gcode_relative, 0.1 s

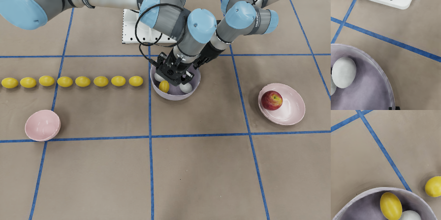R 402 68 119, -13 -20 -97, -55 -80 24, 59. L 313 193 69, -11 -26 -96, -40 89 -19, 6. Camera 851 -3 802, -42 6 -91, 5 100 5

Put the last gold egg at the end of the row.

T1 G91 G1 X-0.3 Y-0.1 Z-0.2 A0.0 B0.0 C0.0 S59.6
T2 G91 G1 X0.0 Y0.0 Z0.0 A0.0 B0.0 C0.0 S0.0
